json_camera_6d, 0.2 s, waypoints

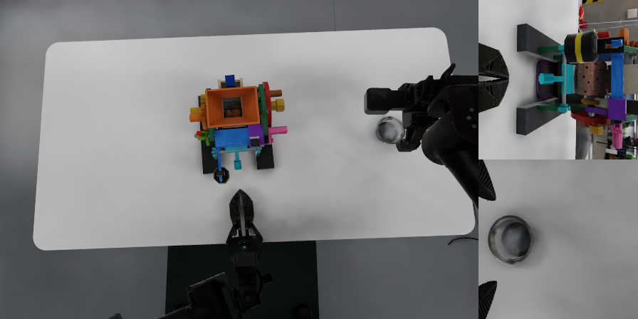R 404 -87 823, 10 15 98, 6 -99 14, 95. L 3 92 837, -8 -89 44, 100 -8 0, 0. Camera 867, -1 -17 -99
{"right": {"position": [0.404, -0.087, 0.823], "rotation": [-0.993, -0.043, 0.108, 0.058, -0.988, 0.141], "gripper": 0.095}, "left": {"position": [0.003, 0.092, 0.837], "rotation": [-0.033, -0.443, -0.896, 0.997, -0.083, 0.004], "gripper": 0.000}}

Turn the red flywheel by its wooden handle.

{"right": {"position": [0.385, -0.094, 0.802], "rotation": [-0.999, -0.014, -0.030, 0.011, -0.996, 0.092], "gripper": 0.091}, "left": {"position": [0.003, 0.091, 0.837], "rotation": [-0.033, -0.445, -0.895, 0.997, -0.083, 0.005], "gripper": 0.000}}
